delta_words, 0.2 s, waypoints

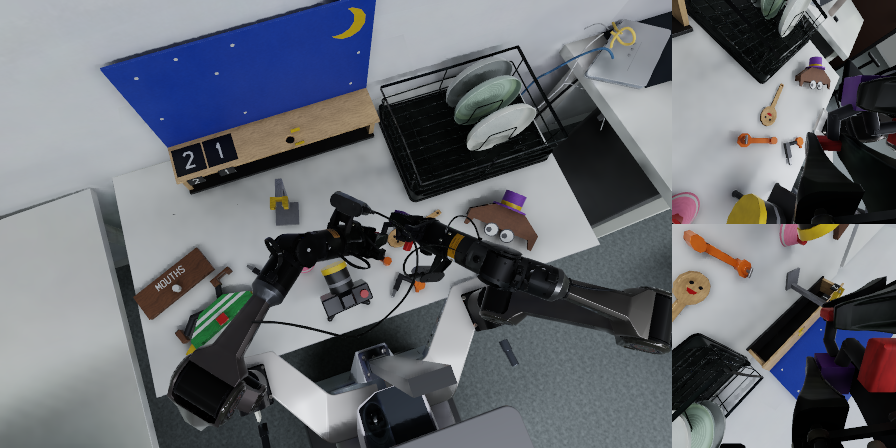R 128 819 245, -66 52 54, -68 -72 -14, 28. L 83 846 218, 69 66 28, 69 -49 -53, 27. Camera 1080, 0 96 28, 100 0 0

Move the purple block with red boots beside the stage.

R up 1 tipaway 0 close 28 L left 2 up 2 near 1 open 13
